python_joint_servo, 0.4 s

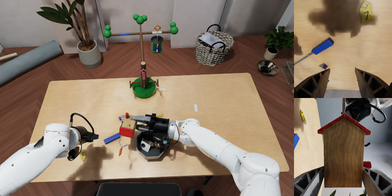R joints -42 -59 7 -63 -49 -40 -38, 453 56 148, 16 99 2, 8 -3 100, 50. L joints 80 -18 -60 -120 77 -39 -41, 417 246 116, 50 -15 -86, 13 99 -10, 39. Camera 5 -15 974, 57 1 -82, 1 -100 -1
right.servo_j([-0.730, -1.035, 0.116, -1.094, -0.860, -0.696, -0.659])
right.gripper.move(0.050)
left.servo_j([1.397, -0.316, -1.047, -2.095, 1.338, -0.686, -0.715])
left.gripper.move(0.039)

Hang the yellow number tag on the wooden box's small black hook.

right.gripper.move(0.009)
left.servo_j([1.399, -0.365, -1.027, -2.072, 1.094, -0.655, -1.027])
left.gripper.move(0.040)
